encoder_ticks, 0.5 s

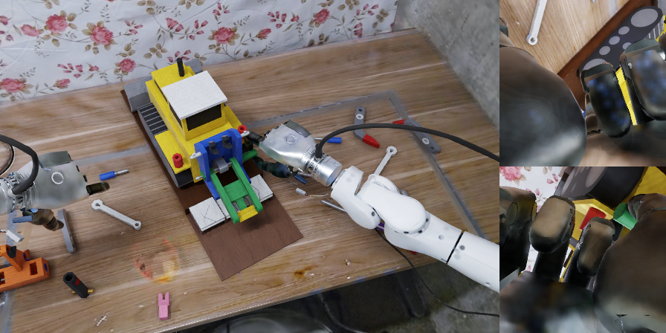R joints -49 -46 -36 -104 -56 -8 -9, 593 -75 126, 43 62 -66, -75 -16 -64, 13, tips 54 -142 239, 54 -166 239, 48 -134 149, 70 -130 139, 78 -143 115. L joints 32 71 18 -97 69 -60 1, 532 294 198, 36 7 -93, 52 -85 13, 82, tips -37 112 243, -39 207 243, -7 147 143, 14 148 139, 24 161 123. Camera 64 92 893, 54 -16 -83, -29 -96 0
1493,1527,1635,859,1414,1955,1950,13,54,-142,239,54,-166,239,48,-134,149,70,-130,139,78,-143,115,2409,2852,2253,949,2828,1363,2059,82,-37,112,243,-39,207,243,-7,147,143,14,148,139,24,161,123

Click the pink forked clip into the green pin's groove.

1492,1527,1635,867,1417,1964,1942,35,51,-133,243,52,-175,243,48,-134,149,70,-130,139,78,-143,115,2409,2852,2253,949,2828,1363,2059,85,-37,112,243,-38,207,243,-7,148,143,14,148,139,24,161,123
